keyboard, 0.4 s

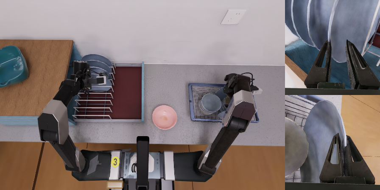R 550 819 254, 72 59 -37, 3 -56 -83, 3. L -287 810 441, -2 79 61, -1 61 -79, 19. Camera 1025, 0 92 38, 100 -1 0

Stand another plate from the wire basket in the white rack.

R> s1 x3
